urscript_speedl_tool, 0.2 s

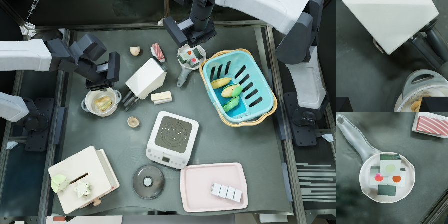R 116 631 469, -7 100 3, -53 -6 84, 46. L -251 727 316, 38 92 1, 1 1 -100, 26. Camera 768, -1 96 28, 100 1 0

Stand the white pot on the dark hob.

speedl(in_tool([0.000, 0.000, 0.000, 0.00, 0.00, 0.00]), a=5) # right
rq_move(93) # right
speedl(in_tool([-0.003, 0.000, 0.002, 0.01, 0.00, -0.01]), a=5) # left
rq_move(192) # left
